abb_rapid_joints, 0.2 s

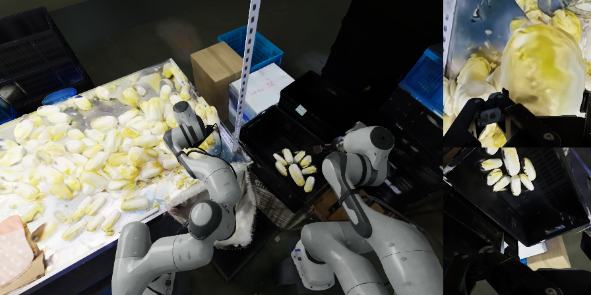R joints -5 -62 -7 -162 -3 125 -6, 344 -426 371, 45 1 -90, 2 100 2, 87. L joints 88 -70 -89 -113 -78 101 -21, 575 143 169, 12 -7 -99, -68 72 -13, 71. Camera -149 42 1242, 53 -3 -84, -9 -100 -3
T_ROB_R: MoveAbsJ [-4.7,-62.3,-7.5,-161.7,-2.7,125.4,-6.3], vmax, fine, tool0;
T_ROB_R: g_MoveTo 87.4;
T_ROB_L: MoveAbsJ [88.0,-70.1,-88.9,-113.2,-77.6,101.4,-20.7], vmax, fine, tool0;
T_ROB_L: g_MoveTo 70.8;

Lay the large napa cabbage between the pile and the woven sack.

T_ROB_L: MoveAbsJ [86.3,-70.7,-89.6,-111.5,-78.4,102.3,-20.6], vmax, fine, tool0;
T_ROB_L: g_MoveTo 31.4;
